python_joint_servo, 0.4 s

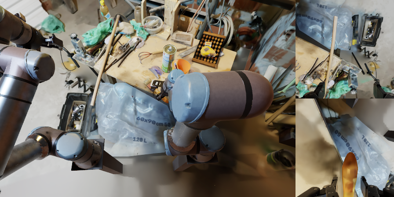R joints 90 -89 153 -165 -81 -36, 331 -128 16, 20 16 -97, -61 79 0, 44. L joints 73 -126 112 -102 -82 -15, 372 371 426, 47 1 -88, 0 100 1, 87. Camera -177 -30 962, 47 -1 -89, -5 -100 -2
right.servo_j([1.577, -1.557, 2.663, -2.877, -1.417, -0.622])
right.gripper.move(0.044)
left.servo_j([1.276, -2.199, 1.959, -1.783, -1.423, -0.255])
left.gripper.move(0.087)

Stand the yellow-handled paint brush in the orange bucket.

right.servo_j([1.577, -1.557, 2.665, -2.879, -1.416, -0.621])
right.gripper.move(0.000)
left.gripper.move(0.088)
